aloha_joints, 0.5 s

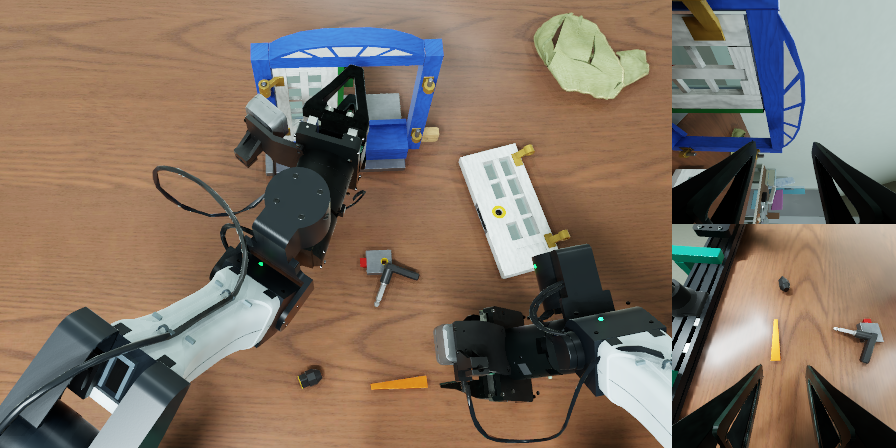R joints 12 75 25 -29 -44 -78, 162 -99 62, -1 71 -71, 100 4 2, 43. L joints -36 96 43 55 -17 -90, 422 19 250, 95 -30 1, -1 -1 100, 56. Camera 34 36 901, 34 0 -94, 0 -100 0
[-0.623, 1.684, 0.744, 0.954, -0.294, -1.569, 0.61, 0.207, 1.316, 0.431, -0.513, -0.771, -1.358, 0.47]

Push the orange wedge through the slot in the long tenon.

[-0.623, 1.684, 0.744, 0.954, -0.294, -1.569, 0.61, 0.183, 1.383, 0.410, -0.505, -0.873, -1.460, 0.47]
